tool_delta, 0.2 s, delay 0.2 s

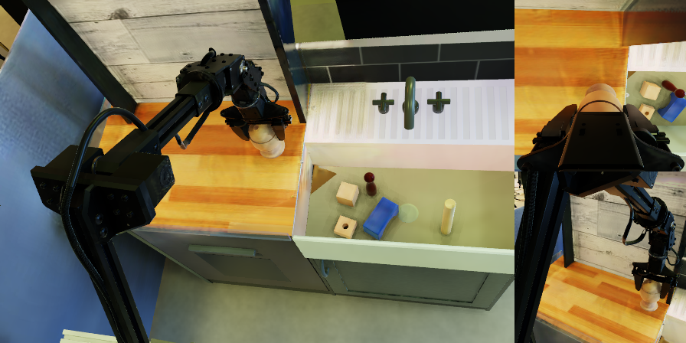R -165 644 386, 1 100 2, 99 -1 -14, 49. Camera 828, -24 87 43, 97 26 0

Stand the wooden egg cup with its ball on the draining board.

R535600514500499527458
